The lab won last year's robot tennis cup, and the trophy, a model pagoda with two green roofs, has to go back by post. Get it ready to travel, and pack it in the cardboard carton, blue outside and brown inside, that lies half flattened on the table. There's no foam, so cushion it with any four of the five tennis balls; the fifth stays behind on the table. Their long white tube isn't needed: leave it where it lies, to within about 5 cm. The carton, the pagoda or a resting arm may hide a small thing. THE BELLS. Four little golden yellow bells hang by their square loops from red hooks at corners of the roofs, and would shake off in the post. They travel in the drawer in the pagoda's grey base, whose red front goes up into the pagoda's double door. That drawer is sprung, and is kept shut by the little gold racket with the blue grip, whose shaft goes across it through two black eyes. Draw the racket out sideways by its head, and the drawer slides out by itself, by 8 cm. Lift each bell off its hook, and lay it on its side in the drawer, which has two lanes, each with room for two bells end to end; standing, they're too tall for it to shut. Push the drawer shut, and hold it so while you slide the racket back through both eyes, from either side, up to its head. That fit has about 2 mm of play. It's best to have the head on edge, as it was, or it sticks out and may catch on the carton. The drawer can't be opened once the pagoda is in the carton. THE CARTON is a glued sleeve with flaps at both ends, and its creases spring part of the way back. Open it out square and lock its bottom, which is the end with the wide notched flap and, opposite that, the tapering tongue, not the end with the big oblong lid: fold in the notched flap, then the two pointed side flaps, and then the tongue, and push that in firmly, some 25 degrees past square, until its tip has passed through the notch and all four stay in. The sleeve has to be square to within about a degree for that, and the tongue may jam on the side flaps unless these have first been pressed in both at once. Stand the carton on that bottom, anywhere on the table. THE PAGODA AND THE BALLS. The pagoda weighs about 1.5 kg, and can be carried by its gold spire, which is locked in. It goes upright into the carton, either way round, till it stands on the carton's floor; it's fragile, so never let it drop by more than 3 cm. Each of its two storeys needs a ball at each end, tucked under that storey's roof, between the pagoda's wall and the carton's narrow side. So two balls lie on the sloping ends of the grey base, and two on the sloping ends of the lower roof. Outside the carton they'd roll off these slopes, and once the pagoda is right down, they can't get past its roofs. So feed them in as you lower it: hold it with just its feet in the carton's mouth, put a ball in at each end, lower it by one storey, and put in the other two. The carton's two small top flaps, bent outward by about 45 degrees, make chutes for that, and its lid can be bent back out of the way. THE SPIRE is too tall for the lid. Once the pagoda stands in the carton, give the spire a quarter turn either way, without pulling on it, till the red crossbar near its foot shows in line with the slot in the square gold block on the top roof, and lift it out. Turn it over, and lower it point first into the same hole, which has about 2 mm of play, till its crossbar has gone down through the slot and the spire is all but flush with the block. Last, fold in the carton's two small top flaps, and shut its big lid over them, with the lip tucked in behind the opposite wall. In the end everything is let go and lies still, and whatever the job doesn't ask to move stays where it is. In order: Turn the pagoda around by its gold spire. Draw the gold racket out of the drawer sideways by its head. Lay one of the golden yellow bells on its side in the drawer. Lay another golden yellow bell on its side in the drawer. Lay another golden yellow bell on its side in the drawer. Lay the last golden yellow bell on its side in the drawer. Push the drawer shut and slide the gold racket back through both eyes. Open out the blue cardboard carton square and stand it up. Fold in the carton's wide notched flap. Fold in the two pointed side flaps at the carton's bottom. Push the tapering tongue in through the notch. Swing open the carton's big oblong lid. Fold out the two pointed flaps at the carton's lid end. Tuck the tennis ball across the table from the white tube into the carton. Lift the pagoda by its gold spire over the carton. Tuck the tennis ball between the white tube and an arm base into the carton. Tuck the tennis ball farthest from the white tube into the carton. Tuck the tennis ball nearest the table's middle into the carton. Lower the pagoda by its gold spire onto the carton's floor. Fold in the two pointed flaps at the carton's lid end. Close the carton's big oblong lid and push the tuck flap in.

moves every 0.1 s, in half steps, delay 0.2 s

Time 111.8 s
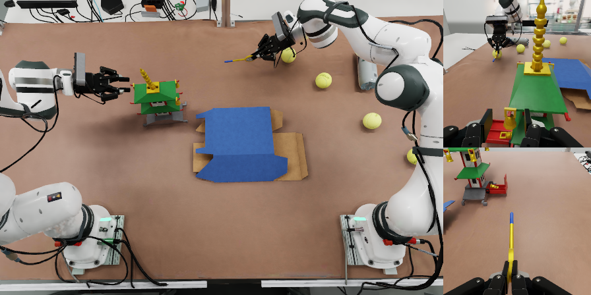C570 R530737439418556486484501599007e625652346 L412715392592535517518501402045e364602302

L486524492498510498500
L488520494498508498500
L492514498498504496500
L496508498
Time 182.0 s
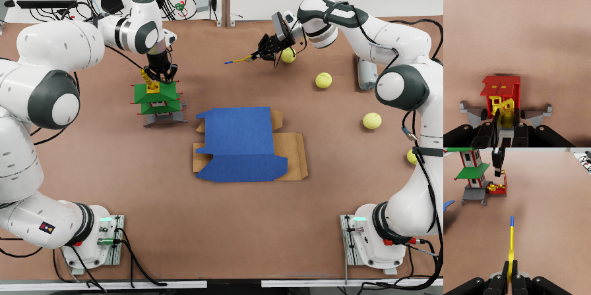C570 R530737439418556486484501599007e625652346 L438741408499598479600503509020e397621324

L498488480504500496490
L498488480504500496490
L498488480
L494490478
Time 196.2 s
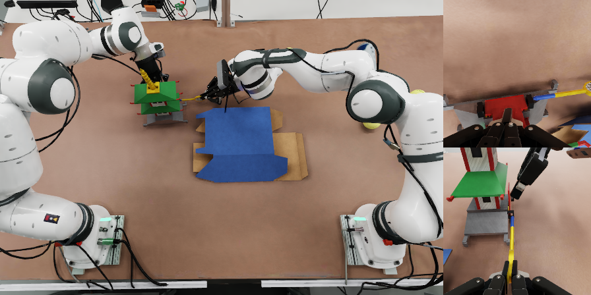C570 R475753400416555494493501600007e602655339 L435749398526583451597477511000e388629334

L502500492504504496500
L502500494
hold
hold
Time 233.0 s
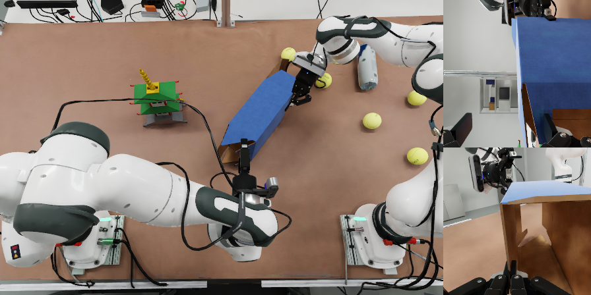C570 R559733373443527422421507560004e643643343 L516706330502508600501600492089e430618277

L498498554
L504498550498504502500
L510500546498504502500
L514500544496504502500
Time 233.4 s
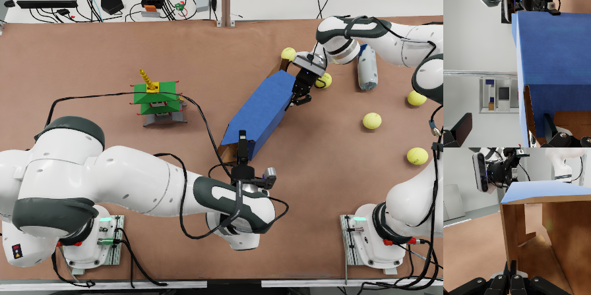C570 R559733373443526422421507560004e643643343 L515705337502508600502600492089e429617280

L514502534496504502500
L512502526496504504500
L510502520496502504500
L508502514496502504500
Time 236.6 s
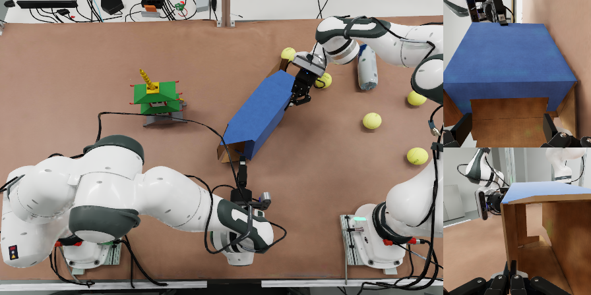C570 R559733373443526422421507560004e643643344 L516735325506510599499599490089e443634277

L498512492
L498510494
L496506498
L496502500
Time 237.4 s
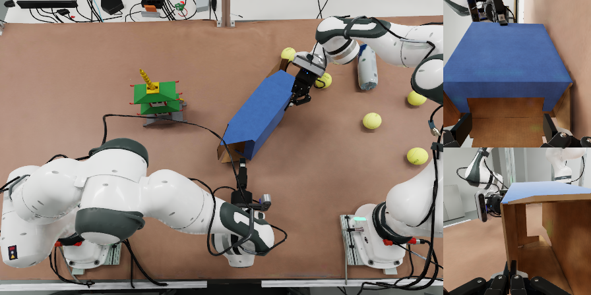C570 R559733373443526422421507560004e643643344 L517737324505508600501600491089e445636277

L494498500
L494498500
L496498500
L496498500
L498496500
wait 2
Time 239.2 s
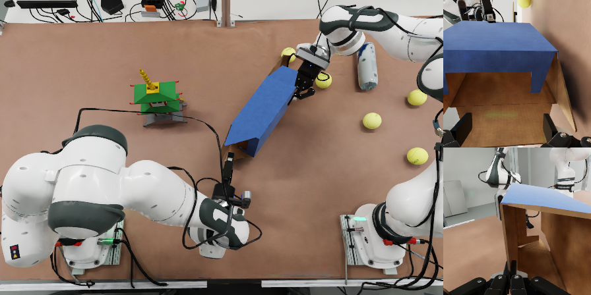C570 R560723374446530422419505558004e642637340 L507736329521509597498600491089e437626279

R486410488494508510496 L510502496500512500500
R486434488492508510496 L504500500500508500500
R484456488490508510496
R484466488490508510496 L490496514
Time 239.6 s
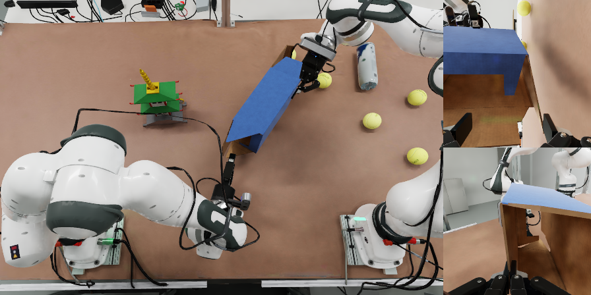C570 R561712374446532422418503558004e643631337 L509737327526509596498600491089e437625279

R482470490490508510496 L480496524
R482468494490508510496 L474498530
R486472496492506508496 L472500530
R492480498496504506496 L476500524
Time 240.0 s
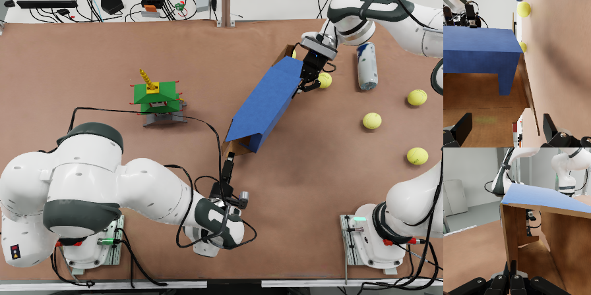C570 R560710373445530422419503558004e643630336 L507736329527509596498600491089e436624280

R496488498 L486500514
R498494500 L490498510
L492498508
L492498510
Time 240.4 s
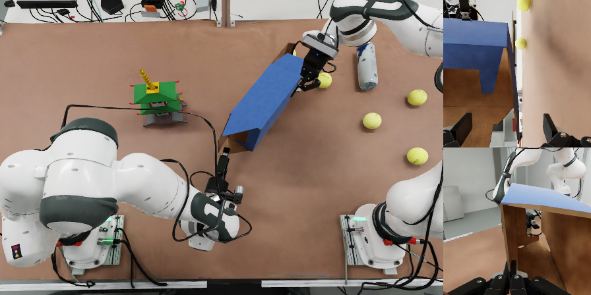C570 R559707373442526423420502560004e645629336 L504736333527510596498600491089e434622281

L490500512
L490500514
L494500510
L498498506
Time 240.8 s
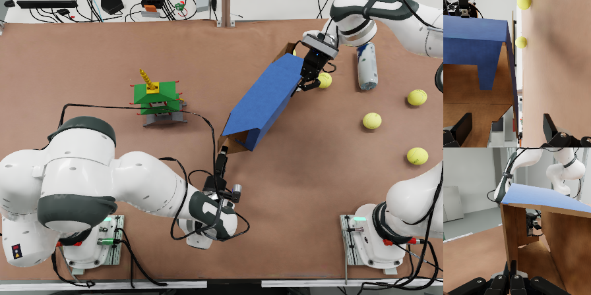C570 R559706373442526423420502560004e645629335 L502736335527510596498600491089e433622282

hold
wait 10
R500514500
R500526500 L504500502
R500536500 L504500502
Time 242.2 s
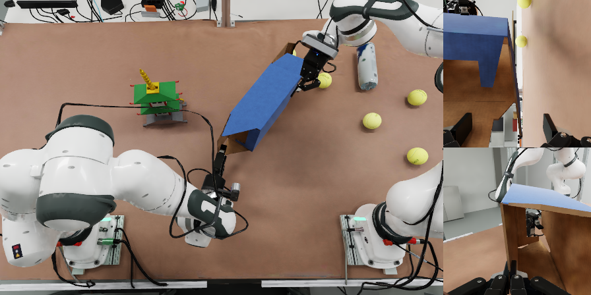C570 R559707373442526423420502560004e645629335 L501736336527510596498600491089e433621282

R500546500 L504500504
R498550502 L506500506
R498554502 L506502508
R498554502 L508502510
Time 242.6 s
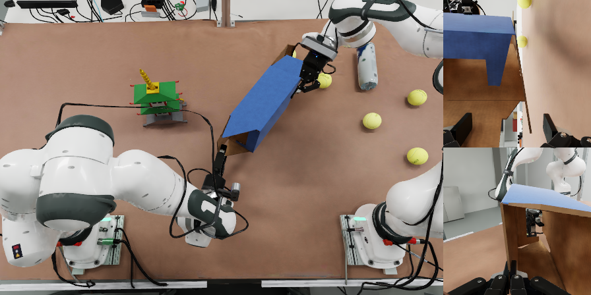C570 R559709372442526423420503561004e644630336 L501736336527509596498600491089e433621282

R498554502 L510504510
R500552502 L514504516
R500552504 L518506520
R500552504506496502496 L522508526
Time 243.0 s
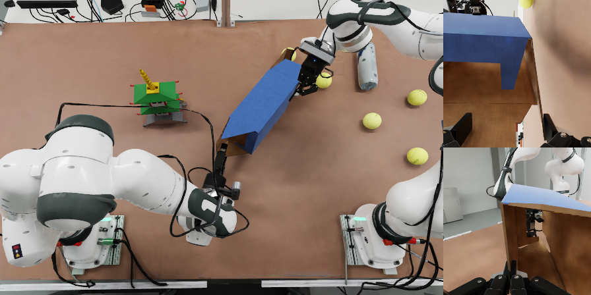C570 R559714372441525423421504561004e644632338 L502735337527509596499600491089e433621282

R500552504506496500496 L524508530
R500554504506496500496 L524510528
R500556504506496500496 L522512524
R500560504506496502496 L522512522
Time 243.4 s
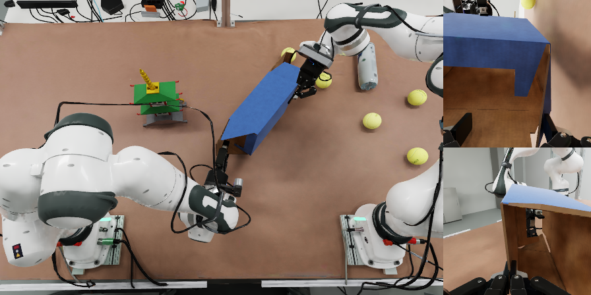C570 R559718372441524423421504562004e644634339 L504735340528509596500600491089e433621283

R500562504506496502496 L522514520500498506500
R500564506506494502496 L520516518500498506500
R502562506506494500496 L518518516502498506500
R500560508506494500496 L516520514502500506500
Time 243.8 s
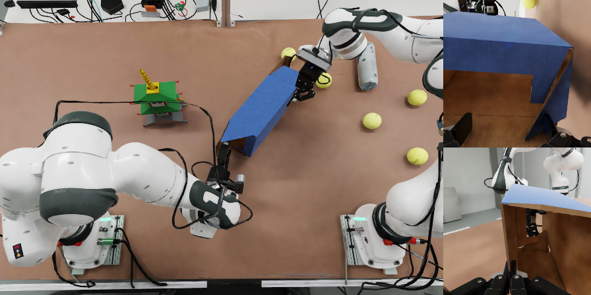C570 R559723372440524423422504562004e644636340 L506734343527509596501600490089e432621284

R500558510506496500496 L514522514502500508500
R500558510506494502496 L514524516502500508500
R498558508506494502496 L514524518502498508500
R500550508506494502496 L520524526500498508500
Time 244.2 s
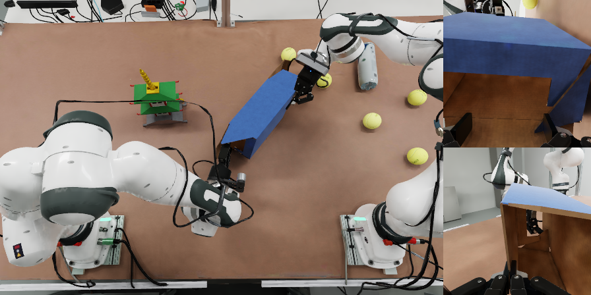C570 R559728372441524423422504562004e644639341 L506734344528509596501600490089e433622285

R500546508506494500496 L526526534500498508500
R500540506506494500496 L532526544500498506500
R500538506506494498496 L532526550502498506500
R500536504506494498496 L526528540502498508500
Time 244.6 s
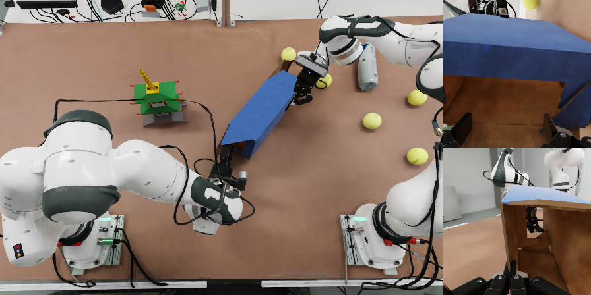C570 R559730372440523423422503562004e644641342 L508734346528509596501600490089e433622285

R500536504506494498496 L518530528500498508500
R500534504504496498496 L496530490500498508500
R500526502 L476526460500498508500
R498514500 L476526460500498508500
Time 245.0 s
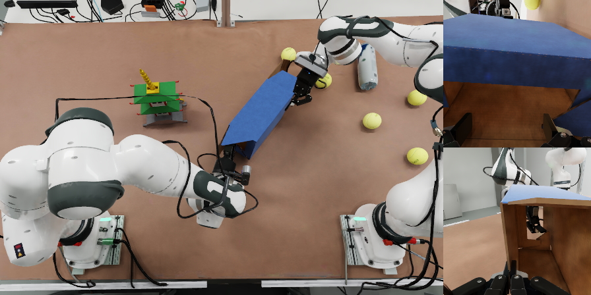C570 R559732373441525423421502561004e644642343 L511733350528509596501600491089e433623287

R500504500 L460520440502496508500
R500504500 L448510428502494506500
R500504500 L450506440502492504500
R500504500 L448494432502492502500
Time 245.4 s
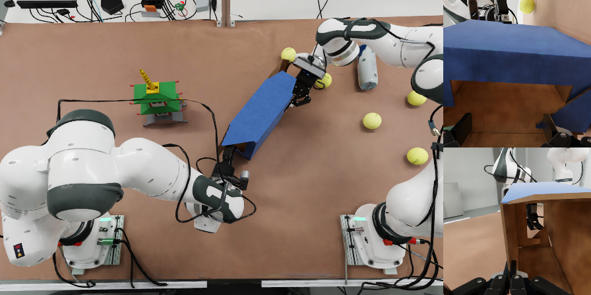C570 R559734373442525422420502560004e643644344 L510736345530510595499599490089e433623286

R500504500 L442482428502492500500
L440464424502492500500
L442452422502494500500
L450430442502494500500
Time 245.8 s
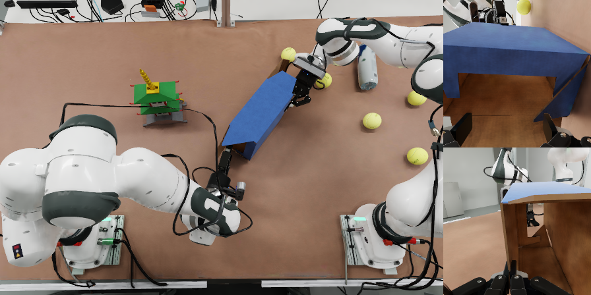C570 R559734373442525422420502560004e643644344 L506736335529510595498599490089e433622283

L458414464502494502500
L464414492502492502500
L468420510500492504500
L470450530498492506500
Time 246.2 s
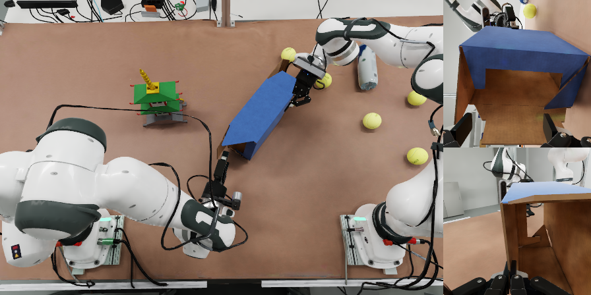C570 R559734373443525422420502560004e643644344 L503728327530509595500600491089e429617279

L472478544496492508500
L474506546498492510500
L482524544498494510500
L492538530500498510500
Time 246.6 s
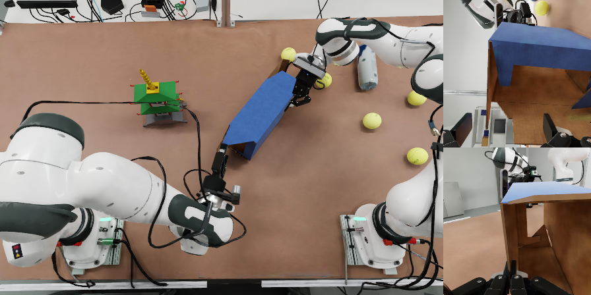C570 R559734373443525422420502560004e643644344 L502719331528508596502600491089e422611278

L500550518500500508500
L506562510500502508500
L512570510500502506500
L518570516
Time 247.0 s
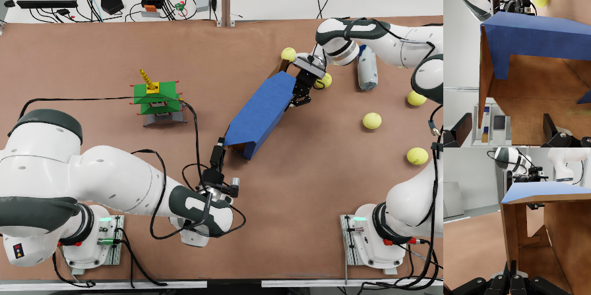C570 R559734373443526422420502560004e643644344 L500721336527509596501600491089e422611280

L524568524
L528564528
L528564530
L528558530
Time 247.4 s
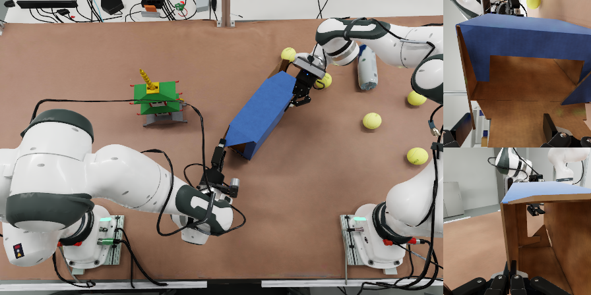C570 R559734373443526422420502560004e643644344 L501727338528509595499600491089e426615282

L528554532
L530546534
L532540538
L534534540
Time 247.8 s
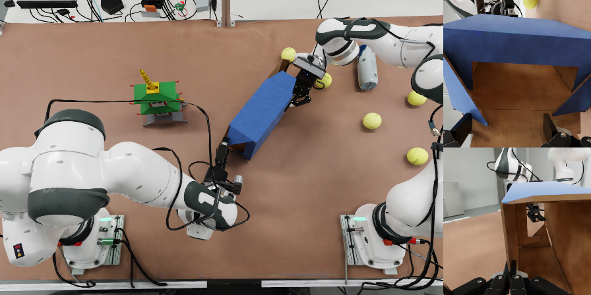C570 R559734373443526422420502560004e643644344 L504732342528509596499600491089e430619284

L536530542
L538532544
L538536546498498504500
L532540536496498506500
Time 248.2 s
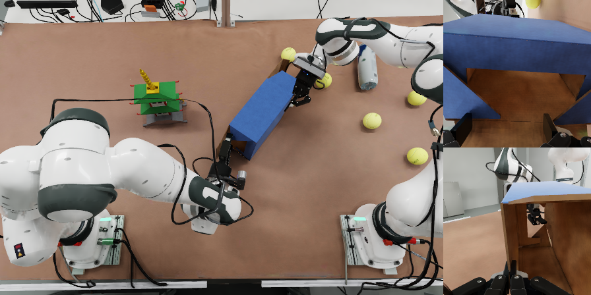C570 R559734373443526422420502560004e643644344 L507732346528507596501600492089e432621286

L524542528498498508500
L506542496498498508500
L490542468498498510500
L476540444498498510500
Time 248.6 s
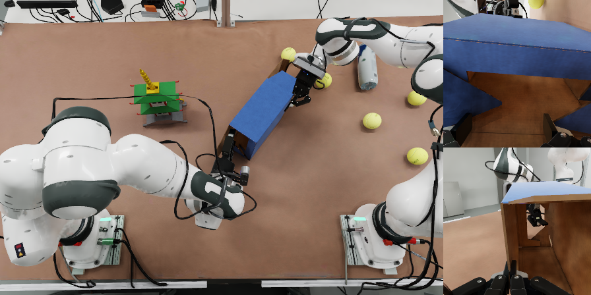C570 R559734373443526422420502560004e643644344 L510731349528507596502600492089e432622287

L464536422498498508500
L452528410500496506500
L446516412500494504500
L448510420502492502500
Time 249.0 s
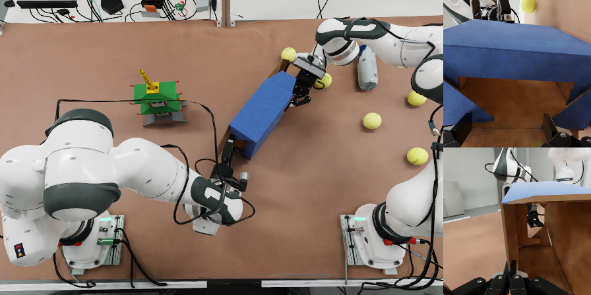C570 R559734373443526422420502560004e643644344 L509735343530509595499600490089e433622286

L456506448502492502500
L458502458502492502500
L460502466502490502500
L458500466500490502500
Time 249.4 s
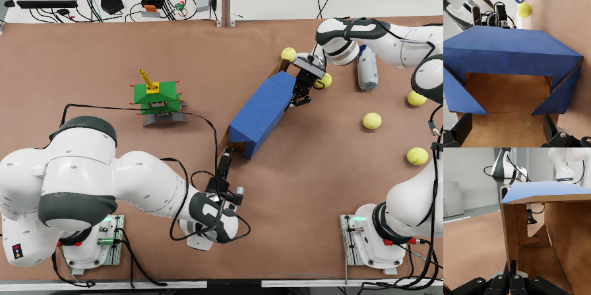C570 R559734373443526422420502560004e643644344 L505736332531510595498600490089e434622282

L462498466500492502500
L464498468502492500500
L464496470502492500500
L464494472502492500500
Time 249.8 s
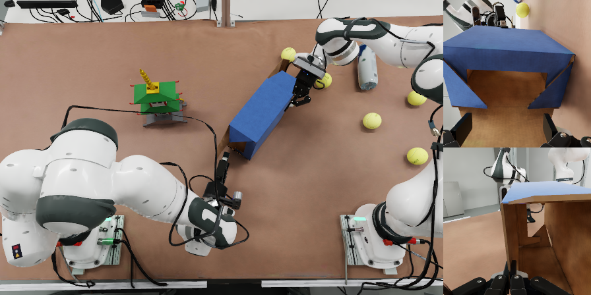C570 R559734373443526422420502560004e643644344 L504737328530510595498599490089e434622281

L464496472502492502500
L464496474502492502500
L466496480502492502500
L468494484502492500500
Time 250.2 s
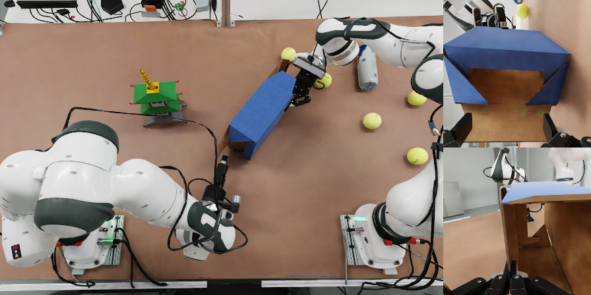C570 R559734373443526422420502560004e643644344 L502737325530510595498599490089e434622280

L470494488502492500500
L472494490502492500500
L472494490502492502500
L472496490502492502500
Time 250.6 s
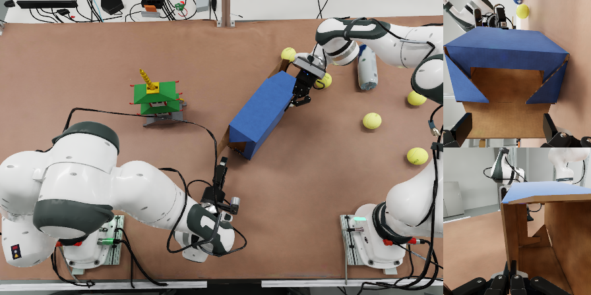C570 R559734373443526422420502560004e643644344 L502737324530510595499600490089e434622279

L478496490500494502500
L486496494
L492496498
L496496502
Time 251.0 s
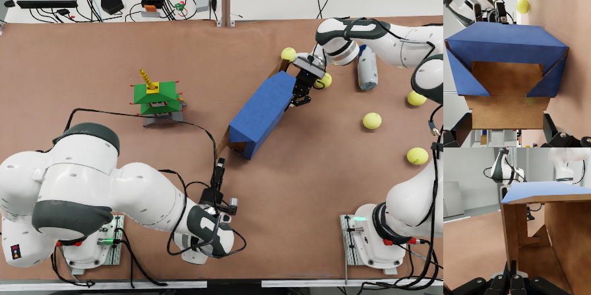C570 R559734373443526422420502560004e643644344 L499737323527509596498600491089e434622279

L500498502
hold
hold
hold
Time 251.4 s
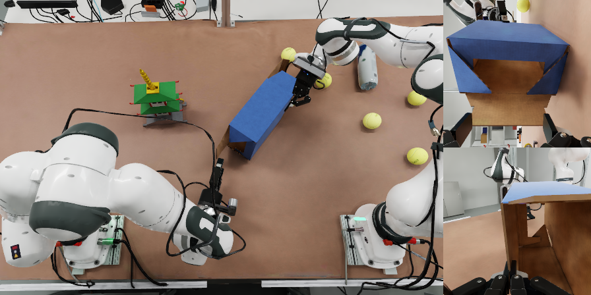C570 R559734373443526422420502560004e643644344 L498736323527509596498600491089e434621278

hold
R498504500
R496504502
R496504502498502496496
R494504502496502496496
R494504502496502496496
R494504502
R496504502
R496504502
R496504502
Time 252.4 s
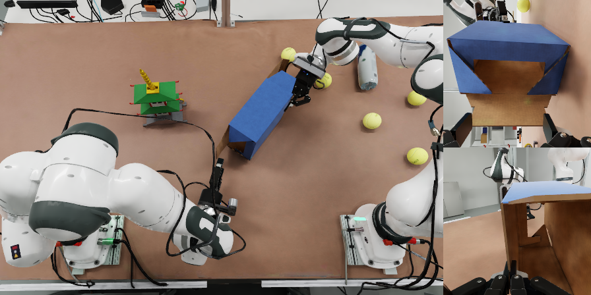C570 R559734373443526422420503560004e643644344 L498736323527509596498600491089e434621278

R496504502
R496504502
R496504502
R496504502
R496504502
R496504502
R496504502
R496504502
R496504502 L478500498502500502460
R496504502 L454500496504500504460
R496504502 L438500506504500506460
R496504502 L430494514506500504460
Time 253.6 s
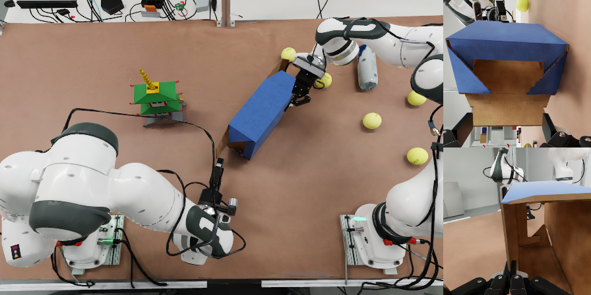C570 R559734373443526422420503560004e643644344 L498737323527510596498600490080e433621279

R496504502 L434486530506500500460
R496504502 L440478542506500496460
R496504502 L460474550504500494469
R496504502 L478474552504504494483
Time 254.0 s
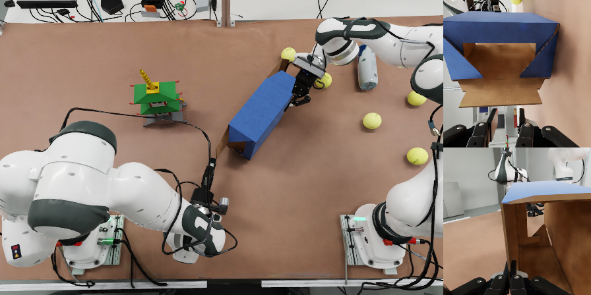C570 R559734373443526422420503560004e643644344 L489739325525511596493599491024e433620279

R496504502 L508478548504506494494
R496504502 L528484544502508494500
R496504502 L544490522500508496500
R496504502 L558492502500508496500
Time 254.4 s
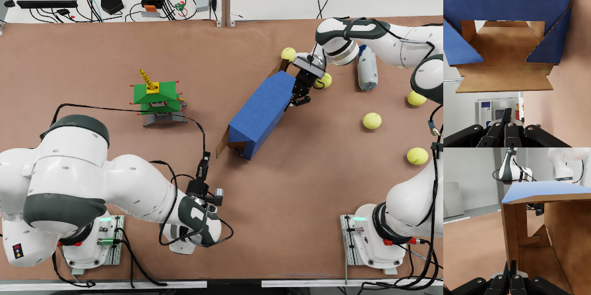C570 R559734373443526422420503560004e643644344 L485737332523509597494600492000e431619281

R496504502 L568494482502508498500
R496504502 L576496470502508500500
R496504502 L576500468504508500500
R496504502 L574508470502506502500
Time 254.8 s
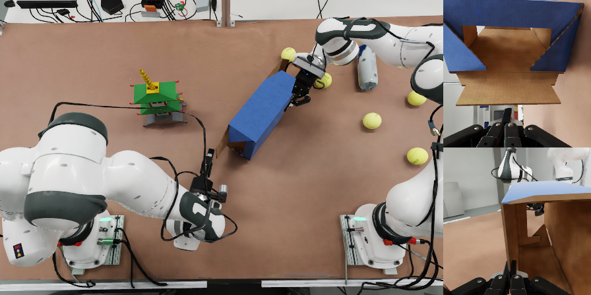C570 R559734373443526422420503560004e643644344 L490736334523509597496600491000e430619282

R496504502 L572514482
R496504502 L570518490
R496504502 L568518498
R496504502 L566518504
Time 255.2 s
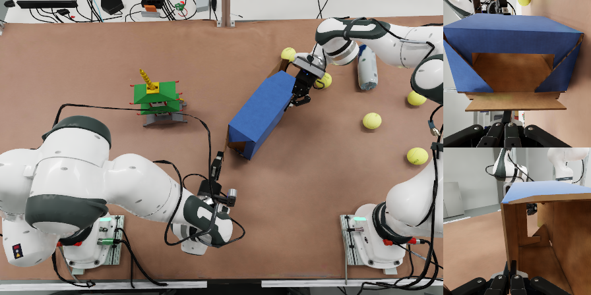C570 R559734373443526422420503560004e643644344 L498734331526509596496600491000e432620281

R496504502 L564518506
R496504502 L566518510
R496504502 L564516516
R496504502 L564516520504504500500
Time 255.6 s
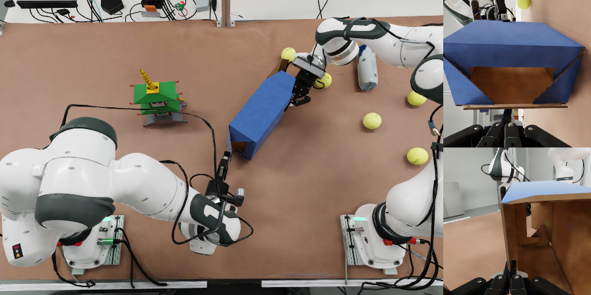C570 R559734373443526422420503560004e643644344 L504734331525510596496600491000e434622282

R496504502 L560516524504506500500
R496504502 L560516526504506502500
R496504502 L556516530506506502500
R496504502 L554516530504506502500
